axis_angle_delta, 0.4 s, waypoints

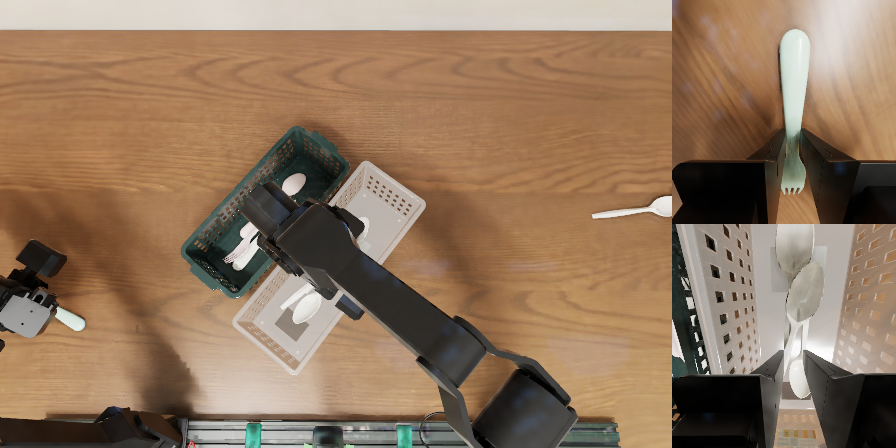R 258 25 65, 2 1 -100, -59 -81 -2, 17. L 204 496 14, -1 0 -100, -89 46 0, 11. Camera 150 -6 753, 27 1 -96, 2 -100 0

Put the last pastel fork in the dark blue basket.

right position: 1.1 -5.0 6.0; rotation: -0.64 0.27 -0.72 1.0; gripper: 3.1
left position: 0.0 -1.0 7.0; rotation: 0.03 0.43 -0.90 0.6; gripper: 0.0
